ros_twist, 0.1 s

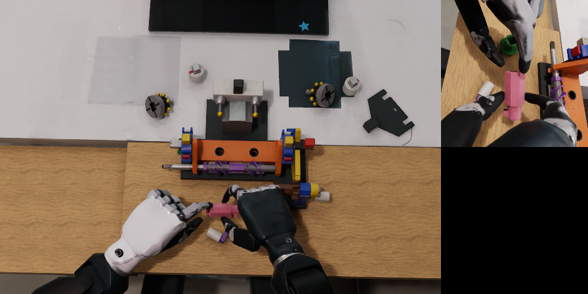R 387 10 77, 18 66 -73, 95 8 30, 22, tips 10 93 162, 10 139 177, -5 101 117, -19 108 113, -38 117 111. L 371 46 90, 41 -75 -51, 40 -36 84, 35, tips 10 101 158, 11 159 162, 26 112 111, 34 109 111, 57 108 108. Camera 119 -9 1117, 35 3 -94, 10 -100 0

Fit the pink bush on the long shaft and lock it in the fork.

right_twist: {linear: {x: 0.000, y: 0.000, z: 0.000}, angular: {x: 0.00, y: 0.00, z: 0.00}}
right_gripper: {position: 0.005}
right_thumb: {thumb_x: 0.000, thumb_y: 0.000, thumb_z: 0.000}
right_index: {index_x: 0.000, index_y: 0.000, index_z: 0.000}
right_middle: {middle_x: 0.000, middle_y: 0.000, middle_z: 0.000}
right_ring: {ring_x: 0.000, ring_y: 0.000, ring_z: 0.000}
right_little: {little_x: 0.000, little_y: 0.000, little_z: 0.000}
left_twist: {linear: {x: 0.016, y: -0.026, z: -0.015}, angular: {x: 0.01, y: -0.04, z: -0.01}}
left_gripper: {position: 0.040}
left_thumb: {thumb_x: 0.000, thumb_y: 0.000, thumb_z: 0.000}
left_index: {index_x: 0.000, index_y: 0.000, index_z: 0.000}
left_middle: {middle_x: 0.000, middle_y: 0.000, middle_z: 0.000}
left_ring: {ring_x: 0.000, ring_y: 0.000, ring_z: 0.000}
left_little: {little_x: 0.000, little_y: 0.000, little_z: 0.000}
